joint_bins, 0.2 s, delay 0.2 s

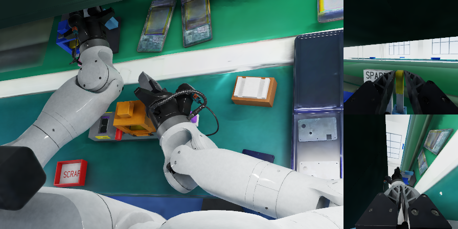R joints -69 -65 12 -104 111 -37 0, 378 153 129, 78 62 -3, 6 -13 -99, 0. L joints 63 -51 -43 -71 -40 -27 47, 617 380 159, 91 38 17, 39 -92 -1, 18. Camera 19 -339 817, 32 48 -82, 17 -88 -45

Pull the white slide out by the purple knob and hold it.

128 128 128 128 128 128 128 0 128 131 127 121 127 133 130 0
